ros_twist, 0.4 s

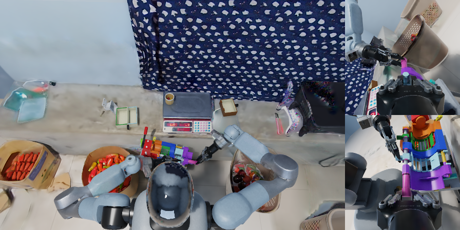R 346 -149 63, -40 64 -65, 85 -1 -53, 24. L 335 -36 88, 22 -90 -37, -51 22 -83, 18. Camera -88 -12 1334, 52 2 -85, 4 -100 0

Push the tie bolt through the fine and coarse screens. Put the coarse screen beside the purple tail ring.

right_twist: {linear: {x: 0.000, y: 0.000, z: 0.000}, angular: {x: 0.03, y: 0.15, z: 0.02}}
right_gripper: {position: 0.000}
left_twist: {linear: {x: 0.001, y: 0.000, z: 0.001}, angular: {x: 0.00, y: 0.00, z: 0.00}}
left_gripper: {position: 0.018}
